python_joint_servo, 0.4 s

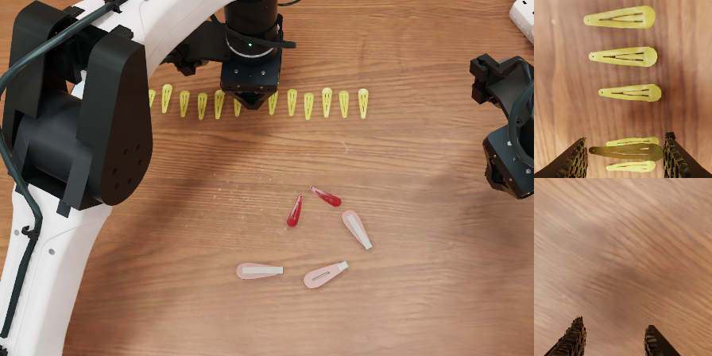R joints 1 91 63 -56 -5 -28, 304 -232 98, 14 9 -99, 51 -86 0, 36. L joints -24 142 125 -74 -3 -115, 441 60 43, 1 6 -100, 100 0 1, 44. Camera -6 -24 699, 44 8 -90, 7 -100 -6
right.servo_j([0.015, 1.591, 1.107, -0.986, -0.096, -0.497])
right.gripper.move(0.036)
left.servo_j([-0.413, 2.473, 2.181, -1.290, -0.061, -2.009])
left.gripper.move(0.044)

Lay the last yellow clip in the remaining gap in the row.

left.servo_j([-0.413, 2.469, 2.171, -1.276, -0.070, -2.010])
left.gripper.move(0.037)
